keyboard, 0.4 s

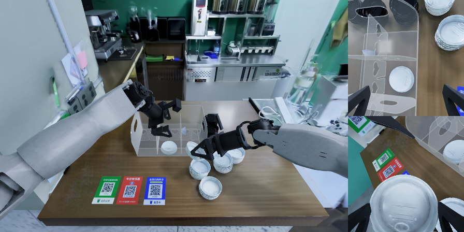R 86 445 423, -81 55 21, 49 45 75, 80. L -22 440 545, 52 83 21, 4 23 -97, 89. Base. Camera 635, 0 58 81, 100 0 0

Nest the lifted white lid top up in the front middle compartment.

R> a28 r18 w18 k3 j13 x5 L> a3 r25 s36 i4 e2 l13 B 0 0 0.1
